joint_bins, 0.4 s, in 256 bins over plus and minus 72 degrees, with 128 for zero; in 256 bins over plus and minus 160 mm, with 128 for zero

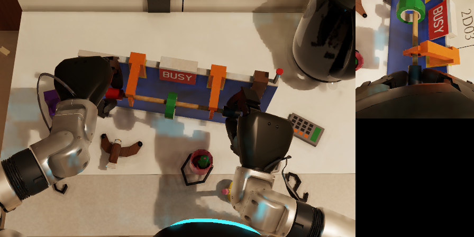R joints -41 -36 61 -27 18 72 -72, 340 -49 175, 63 49 -61, 71 -4 70, 16, tips -29 73 125, -26 97 121, -56 44 54. L joints -53 67 -57 -22 -15 56 13, 355 157 176, 22 -25 -94, 97 -6 24, 17, tips 6 74 129, 2 96 132, 43 41 59. Camera 16 30 871, 40 2 -92, 10 -100 2

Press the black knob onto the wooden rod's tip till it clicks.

128 127 128 128 128 127 128 0 128 128 128 128 128 128 128 128 128 128 128 128 128 128 128 128 0 128 128 128 128 128 128 128 128 128
